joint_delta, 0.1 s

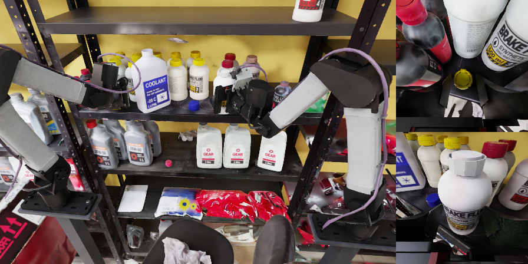R joints 46 111 50 64 13 -1, 392 -44 56, 83 55 6, 55 -83 1, 87. L joints -20 78 36 15 -34 -16, 374 361 20, 88 28 -38, 30 -95 -1, 56. Camera -381 -48 460, 80 10 -59, 12 -99 -1

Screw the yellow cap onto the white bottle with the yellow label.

R500500500500504500459 L500500500500500501459
